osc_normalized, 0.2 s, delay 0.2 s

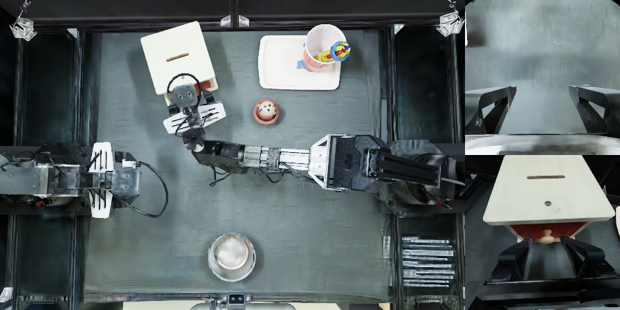R 226 117 38, 78 22 -59, 28 -96 1, 61. L 2 229 137, 0 -43 -90, -100 1 0, 61. Camera 3 -6 849, 8 1 -100, 0 -100 -1

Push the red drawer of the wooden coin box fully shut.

[-0.002, -0.002, -0.008, 0.000, 0.000, 0.000, -0.99, 0.000, 0.000, 0.000, 0.000, 0.000, 0.000, -1.00]
